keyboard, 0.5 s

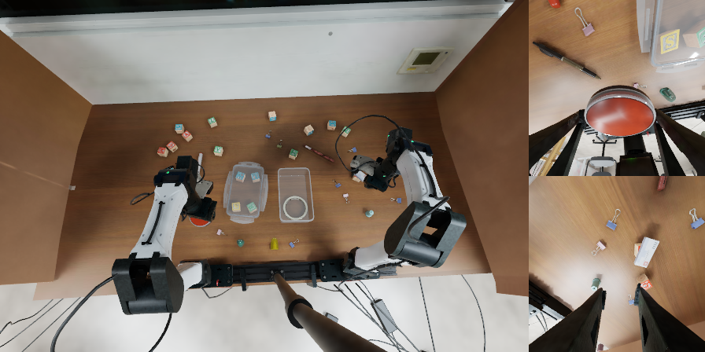R 374 791 285, -1 100 0, 52 0 85, 36. L -211 788 169, 0 99 -14, 98 -3 -21, 81. Camera 918, 0 93 36, 100 0 0

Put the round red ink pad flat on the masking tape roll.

R> x1 L> d68 r2 w11 i1 e14 x11
